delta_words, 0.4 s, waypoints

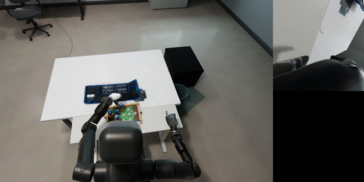R 287 1116 537, -14 62 77, -42 -74 52, 40, tips -33 84 168, -36 144 179, -33 94 115, -52 94 112, -70 99 108. L -122 1094 635, 37 93 -9, 24 0 97, 51, tips 3 84 165, 5 154 179, 14 99 111, 32 102 111, 50 107 111. Camera 1237, 1 82 57, 100 -2 0

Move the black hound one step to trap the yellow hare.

R right 96 up 13 away 10 tipnear 1 cw 16 tipleft 20 open 6t500501500i500500500 L down 3 near 1 tipaway 0 open 5t500500500i500500500l500500500
